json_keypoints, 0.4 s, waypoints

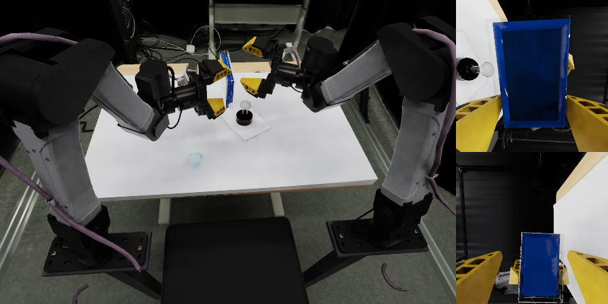R 417 -39 186, 40 92 0, 1 -1 -100, 94. L 346 19 171, 36 -93 -2, 2 -2 100, 86. Camera -158 59 579, 59 -6 -80, -7 -100 3
{"right": {"points": [368.9, -149.0, 186.5, 415.9, -38.6, 243.5, 417.1, -39.2, 129.5]}, "left": {"points": [303.5, 131.3, 174.0, 347.6, 18.5, 224.4, 345.4, 20.1, 118.3]}}

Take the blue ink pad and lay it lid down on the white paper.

{"right": {"points": [370.5, -145.6, 184.4, 418.5, -35.7, 241.6, 419.0, -35.7, 127.6]}, "left": {"points": [302.4, 127.9, 180.0, 341.2, 14.3, 226.9, 341.2, 14.4, 132.9]}}
